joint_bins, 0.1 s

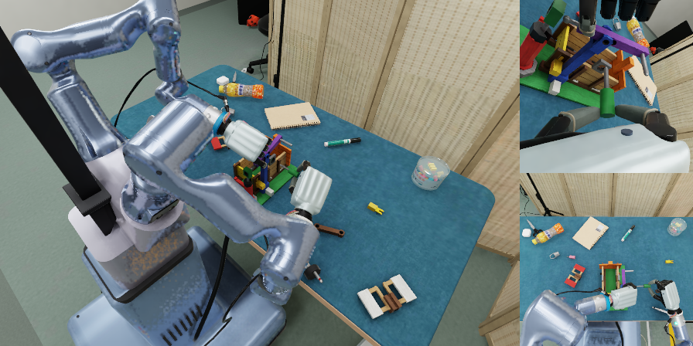R joints 16 -102 1 -55 -95 101 22, 345 -213 171, 42 79 -45, 72 1 70, 15, tips -6 78 131, -4 117 139, -12 86 85, -30 85 81, -49 91 78. L joints -127 -98 43 -106 44 87 34, 313 -97 167, 42 -7 -91, 1 -100 8, 13, tips -8 76 132, -6 115 139, 5 86 86, 23 87 81, 41 93 79. Camera -130 -521 780, 49 47 -73, 68 -73 0

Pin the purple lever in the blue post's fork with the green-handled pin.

128 128 128 128 128 128 128 0 128 128 128 128 128 128 128 128 128 128 128 128 128 128 128 127 127 126 126 126 130 131 0 128 128 128 128 128 128 128 128 128 128 128 128 128 128 128
